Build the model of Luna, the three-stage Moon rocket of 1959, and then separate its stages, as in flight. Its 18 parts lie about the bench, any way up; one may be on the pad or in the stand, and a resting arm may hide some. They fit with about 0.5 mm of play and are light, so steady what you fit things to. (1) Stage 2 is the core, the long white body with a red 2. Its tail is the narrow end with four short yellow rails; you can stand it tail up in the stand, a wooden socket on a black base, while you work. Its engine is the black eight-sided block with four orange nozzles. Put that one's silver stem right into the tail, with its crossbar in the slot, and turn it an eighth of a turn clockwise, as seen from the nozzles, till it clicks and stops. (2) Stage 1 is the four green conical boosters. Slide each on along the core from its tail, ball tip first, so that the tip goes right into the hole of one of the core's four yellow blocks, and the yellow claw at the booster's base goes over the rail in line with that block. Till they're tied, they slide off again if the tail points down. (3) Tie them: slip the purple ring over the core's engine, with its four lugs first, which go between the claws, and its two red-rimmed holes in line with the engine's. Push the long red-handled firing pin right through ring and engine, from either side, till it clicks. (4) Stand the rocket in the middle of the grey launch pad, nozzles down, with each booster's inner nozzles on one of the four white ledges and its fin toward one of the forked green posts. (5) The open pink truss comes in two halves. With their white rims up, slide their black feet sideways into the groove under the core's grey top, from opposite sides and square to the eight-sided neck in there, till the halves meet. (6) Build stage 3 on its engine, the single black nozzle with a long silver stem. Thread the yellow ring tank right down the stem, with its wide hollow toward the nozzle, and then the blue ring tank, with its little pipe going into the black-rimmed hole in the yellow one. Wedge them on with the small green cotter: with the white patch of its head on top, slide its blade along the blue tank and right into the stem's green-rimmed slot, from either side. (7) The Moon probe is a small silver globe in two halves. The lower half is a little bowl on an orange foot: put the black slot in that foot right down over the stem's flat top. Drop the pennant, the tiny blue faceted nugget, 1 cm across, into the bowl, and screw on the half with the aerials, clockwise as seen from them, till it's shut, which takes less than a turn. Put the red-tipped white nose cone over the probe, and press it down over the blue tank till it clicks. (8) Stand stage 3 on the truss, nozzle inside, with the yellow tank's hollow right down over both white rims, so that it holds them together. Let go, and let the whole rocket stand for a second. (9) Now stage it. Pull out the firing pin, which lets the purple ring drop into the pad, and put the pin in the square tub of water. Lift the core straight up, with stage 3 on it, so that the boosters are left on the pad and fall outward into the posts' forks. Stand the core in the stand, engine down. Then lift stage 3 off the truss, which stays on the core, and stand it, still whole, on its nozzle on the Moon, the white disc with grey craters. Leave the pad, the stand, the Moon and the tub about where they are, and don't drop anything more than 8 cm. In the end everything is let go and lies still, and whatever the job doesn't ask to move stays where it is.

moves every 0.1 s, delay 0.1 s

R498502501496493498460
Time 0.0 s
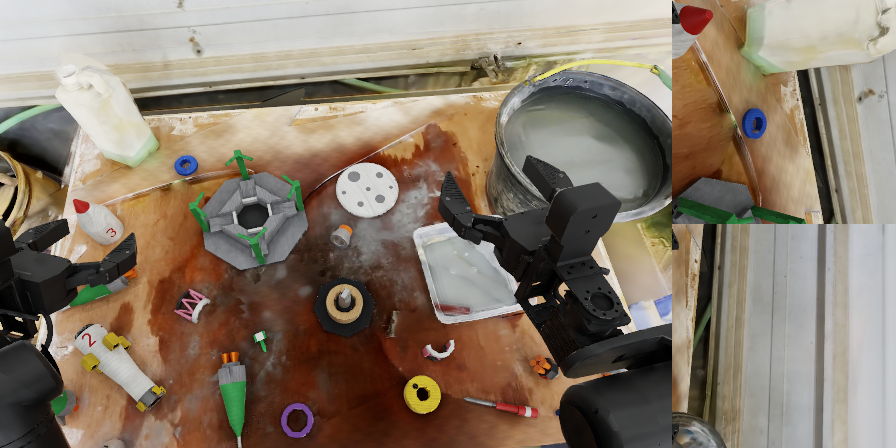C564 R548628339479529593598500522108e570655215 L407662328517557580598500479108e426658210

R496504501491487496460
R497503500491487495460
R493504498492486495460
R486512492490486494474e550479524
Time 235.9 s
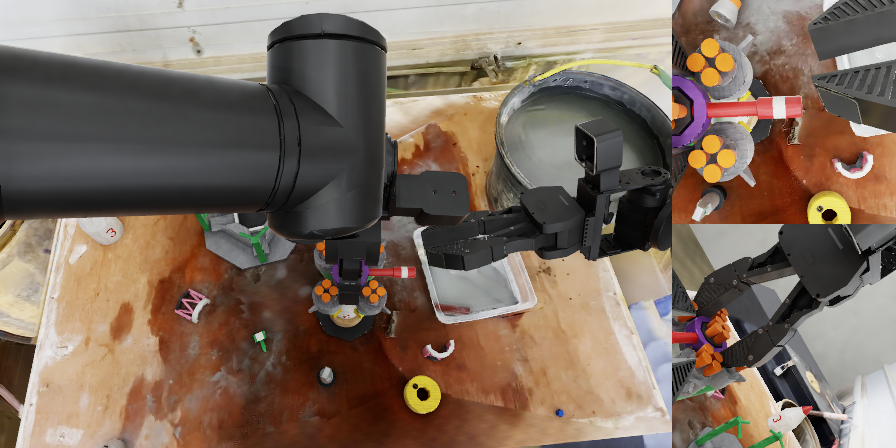C564 R527633307403522486499550587031e628590241 L502644301500600500496500400049e443535266

R496513496499509514540 L499476499
R498524490496510514540 L499469502502501499490
R498524490496510514533 L500469505504502497490e478497498
R497521491496510515521 L496478505508505492490e458504502
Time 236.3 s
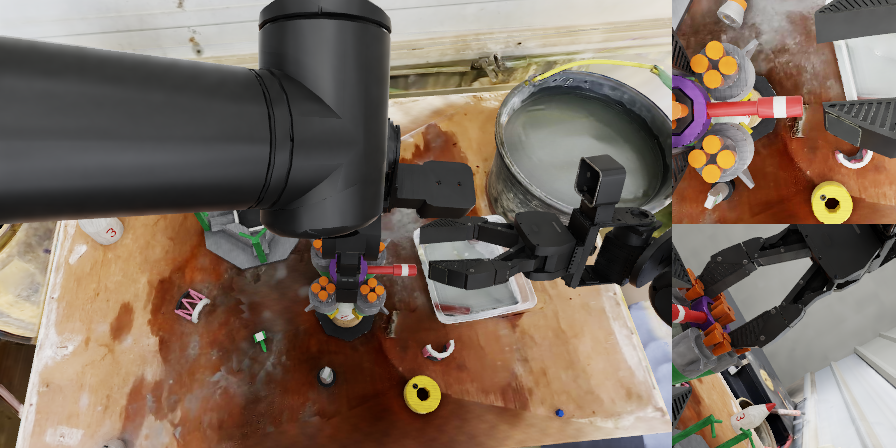C564 R525636306400503497499550587074e629593239 L501636300500600500495500400049e440533263

R496522490496510515512 L496487501510507487490
R498516493497506508500 L493493499511508487490
R499510495498502502500 L493493500512509487490
R502502501 L493493501512509487490
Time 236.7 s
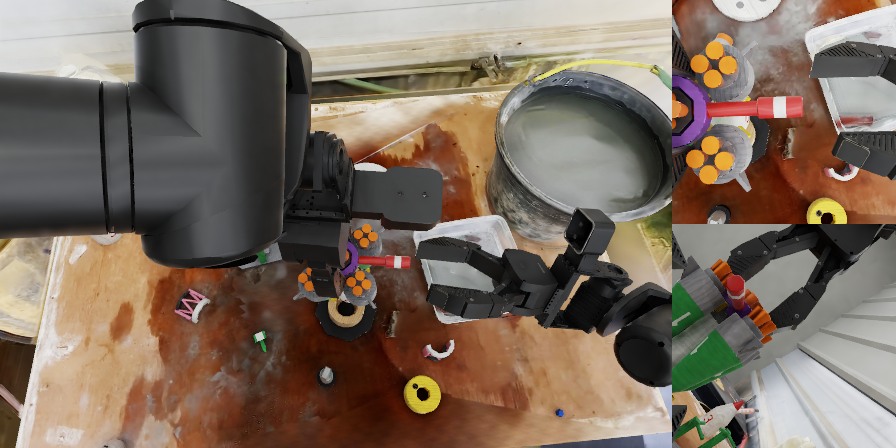C564 R523642303401488508500554584090e627600238 L498632302516598515486517402048e421535261

R501502500 L492494501512508487490
L492496501512507487490
L493497500513507487490
L493498500513507487490
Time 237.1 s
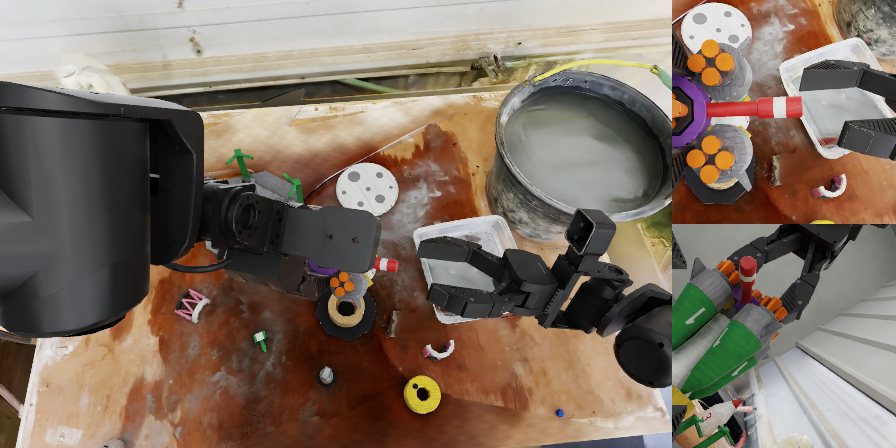C564 R524642303401487509501554584090e627600238 L495631303536589530480538410048e401541255

L493499499512507487490
L493500499512507488490
L493501499513506488490
L493502499513506487490
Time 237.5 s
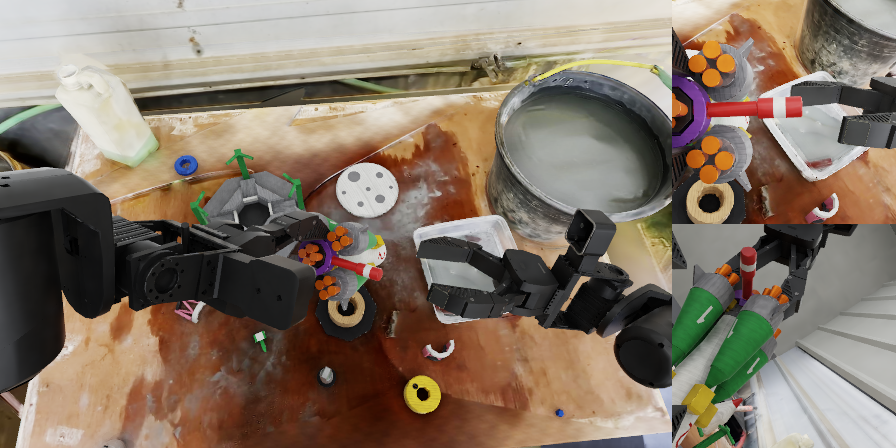C564 R524642303401488509501554584090e627600238 L493630303553574541479559422048e384553247

L493503499513506487490
L493504500512505488490
L493504500512505488490
L492504500514506488490
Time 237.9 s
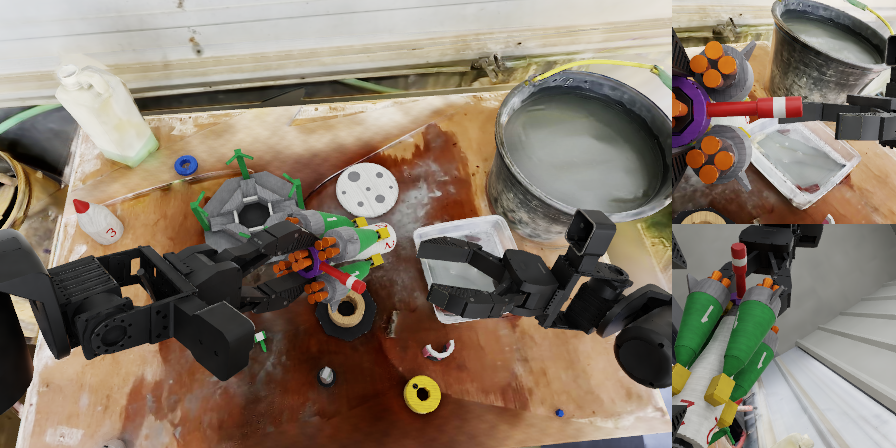C564 R524642303401488509501554584090e627600238 L491631303569554548483577438048e373568236

L491506502514505489490
L491507502513505489490
L492507502513505489490
L491508503514505490490
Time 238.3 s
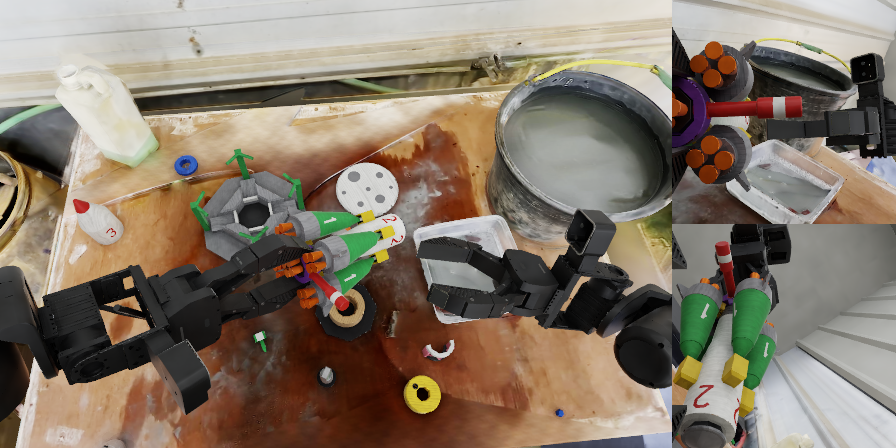C564 R524642303401488509501554584090e627600238 L488633302581531550491591459048e369579229

L491508503514505490490
L492509502514505491490
L493510502515505491490
L494511501515506491490
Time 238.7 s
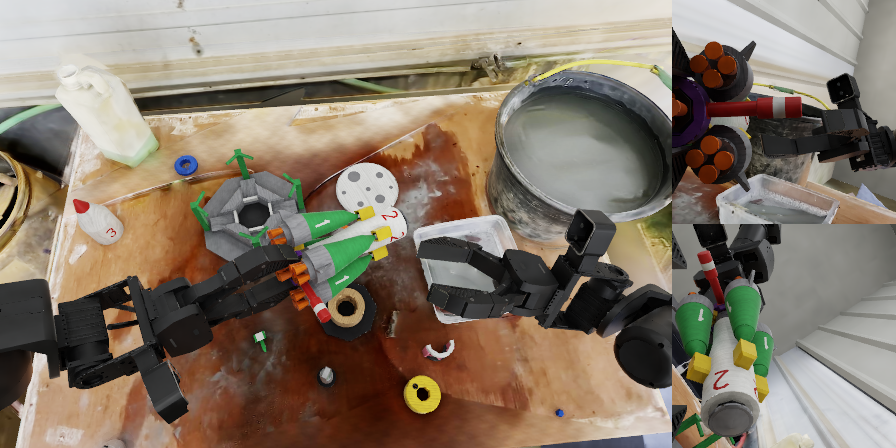C564 R524642303401488509501554584090e627600238 L486636302588508548501598480048e370582233

L494512501515506492490
L494512501515506493490
L494512502515506493490
L495511503515506493490
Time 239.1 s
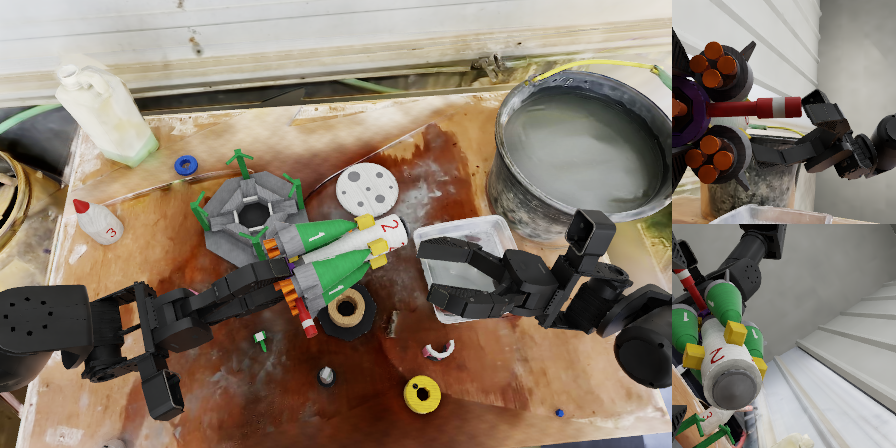C564 R524642303401488509501554584090e627600238 L484641300592488538512599502048e374585243

L496511502514506494490
L497508502510504495490
L498506503508502496490
L499504503508502497490
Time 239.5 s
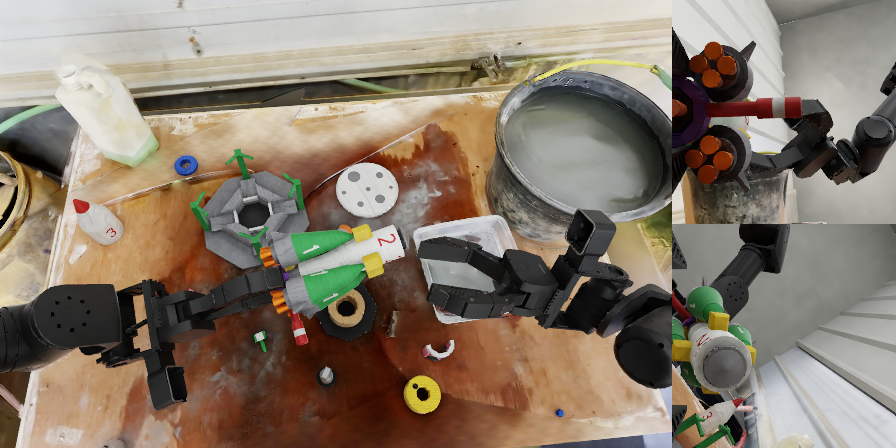C564 R524642303401488509501554584090e627600238 L482645300593476528520596518048e379590251

L499503502507503497490
L499502502507503497490
L499503502507502497490
L499501503505501498490
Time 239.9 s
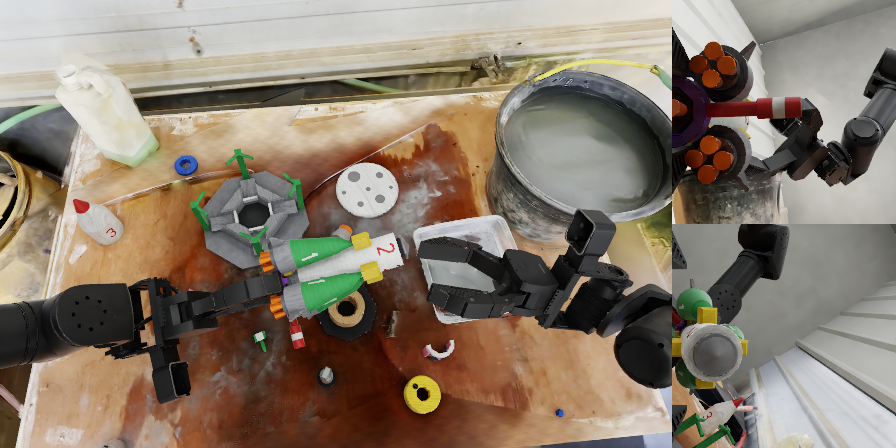C564 R524642303401488509501554584090e627600238 L482648299593471521524594525048e382593255

L499499503
L500496503
L500495503
L500495503
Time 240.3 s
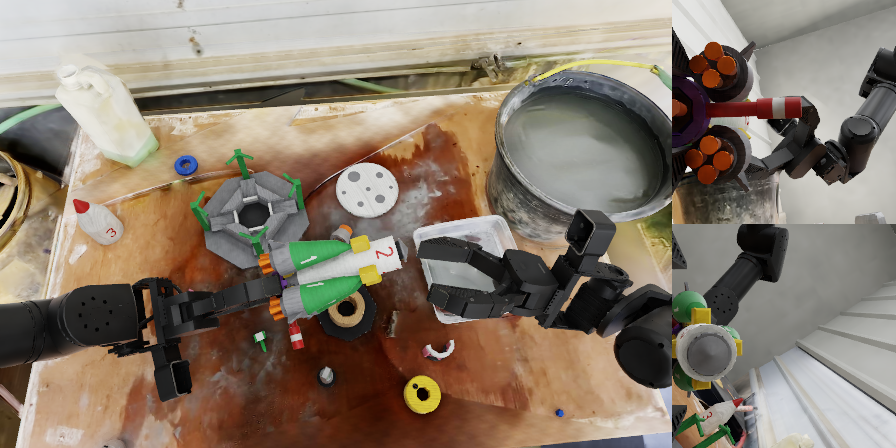C564 R524642303401488509501554584090e627600238 L482649300593470520524593527048e383595256

L500497502
L500498502
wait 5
R490502504500499503500
R480504507501497507500
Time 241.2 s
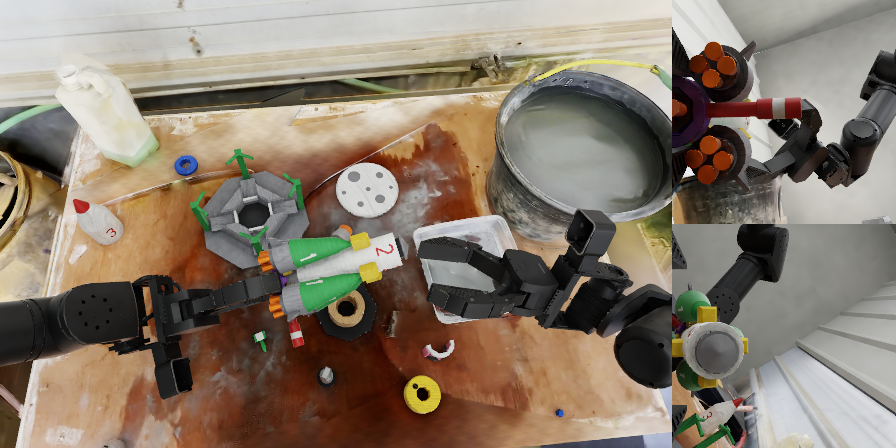C564 R523642304401487509500554584090e627601238 L482648300593469519525593528049e384595256

R475500506501498506500
R476498506
R479496504
R481495502
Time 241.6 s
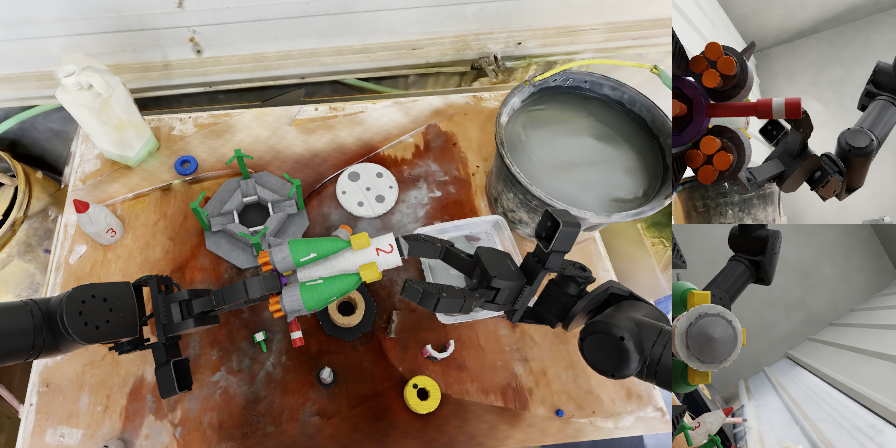C564 R514643306402482507496553584090e623608242 L482648300593469520525593528049e384595256

R485495501
R488495501
R490496502
R491496502
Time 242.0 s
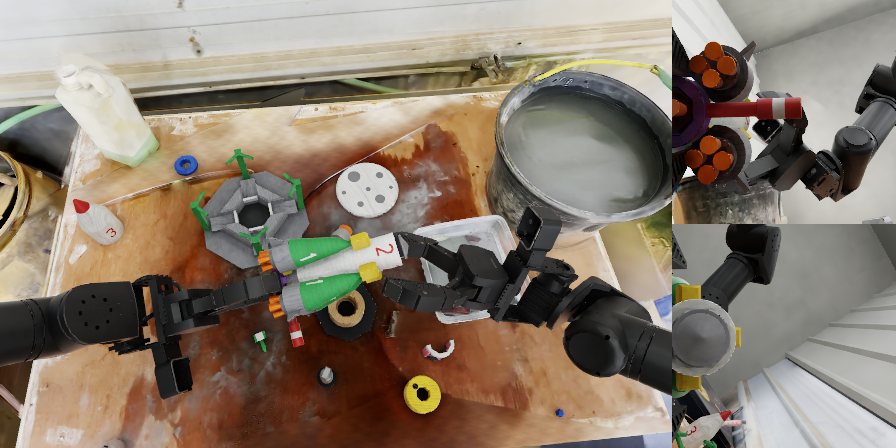C564 R509642306402481507496553584090e621611243 L482648300593469520525593528049e384595256

R491497501
R492497501
R493497501
R495497501
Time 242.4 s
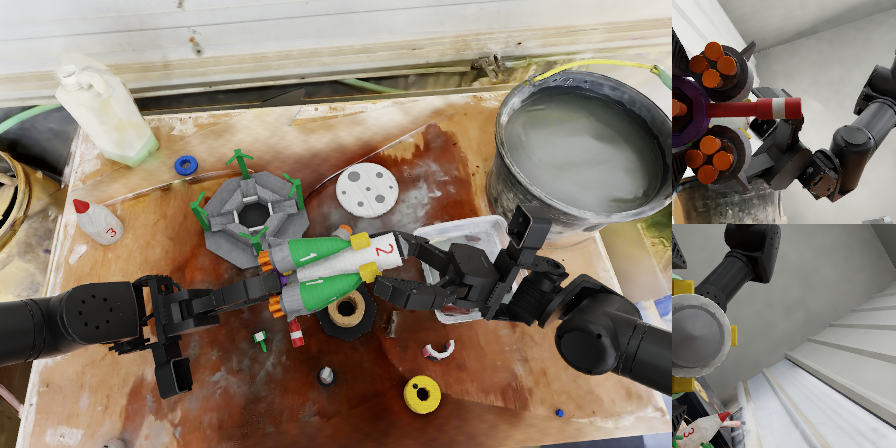C564 R505642306402481507496553584090e620612244 L482648300593469520525593528049e384595256

R495497500
R497497500500499500460
R498498500500499500460
R500498501500500500460
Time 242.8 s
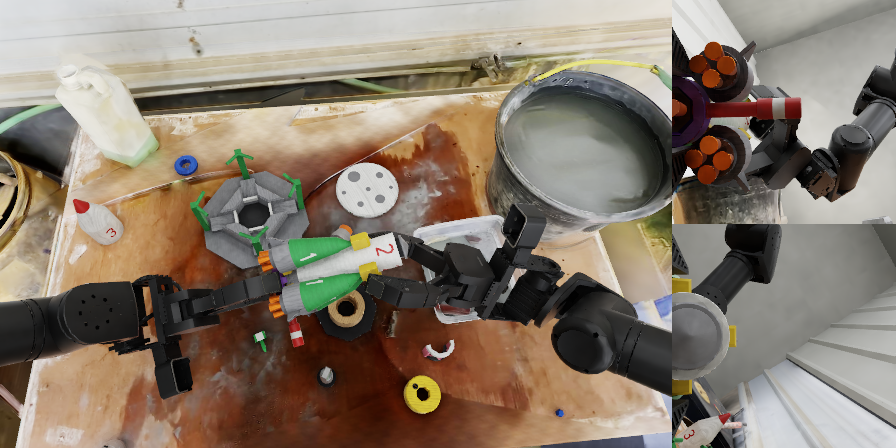C564 R504642306402482506496554584079e620612245 L482648300593469520525593528049e384595256

R500498501500500500460
R500498501500500500460
R500498501500500500460
hold
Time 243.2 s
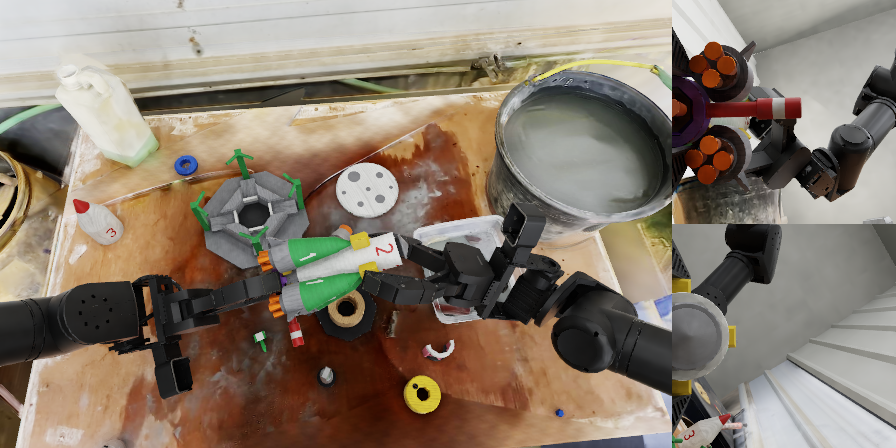C564 R504642306402482506495554584074e620612245 L482648300593469520525593528049e384595256

hold
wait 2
L500500499500500500514
L500500499500500500512
L500501499500500500510
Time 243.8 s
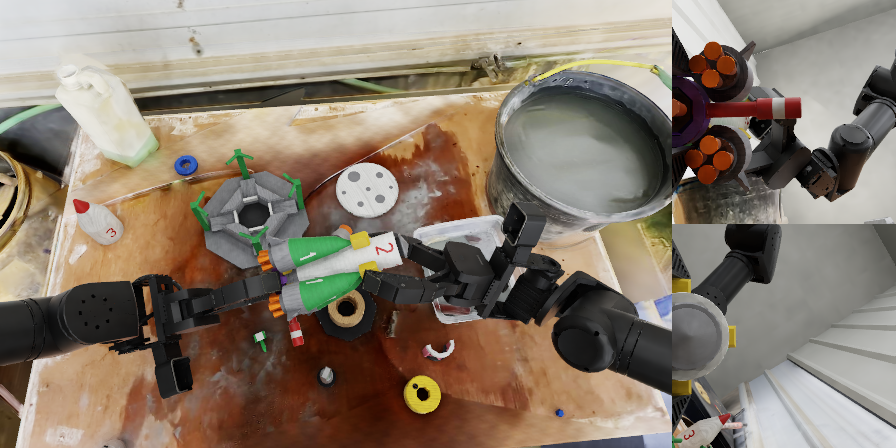C564 R504642306402482506496554584074e620612245 L482648300593468519525592529052e384595256

hold
hold
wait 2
L490504498
L483506497
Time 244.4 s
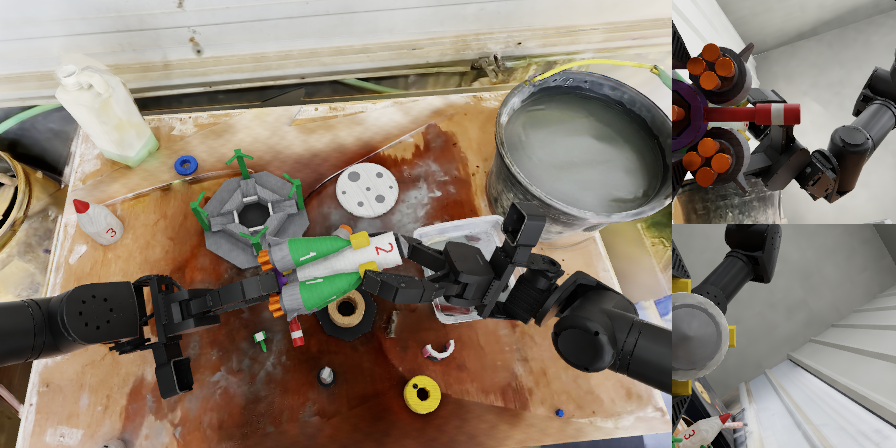C564 R504642306402482506496554584074e620612245 L481648300593468519526592529059e383595256

L481508498
L490504499
L491504499
L491503498
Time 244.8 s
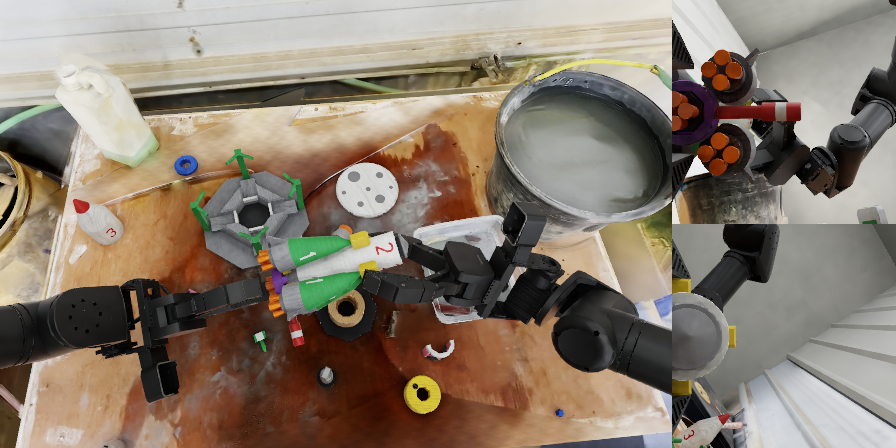C564 R504641306402482506496554584074e620612245 L476650299593468519525592529059e382595254

L490504498e494506491
L492503498e494507491
L492503501
L494502500
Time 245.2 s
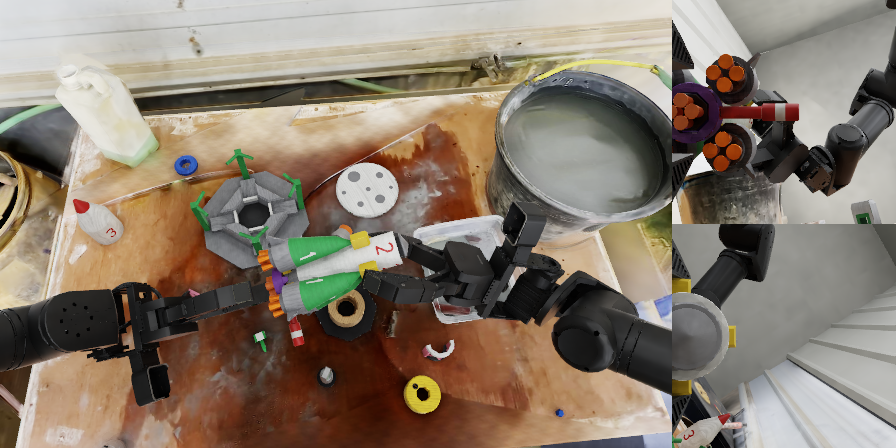C564 R504641306402482506496554584074e620612245 L473651298593468519525592529059e381596252

L493502499
L494502499
L496502499
L498501499e498504496
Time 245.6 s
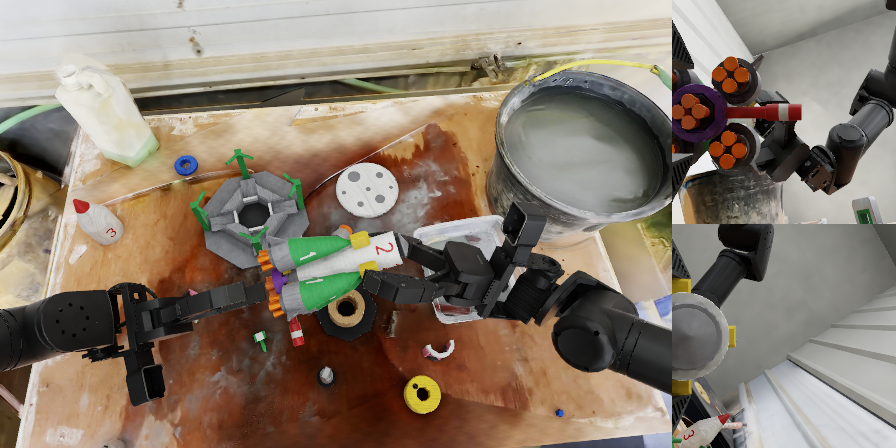C564 R504641306402482506496554584074e620612245 L470651298593468519525592529059e380597251

Le498504496
hold
hold
hold
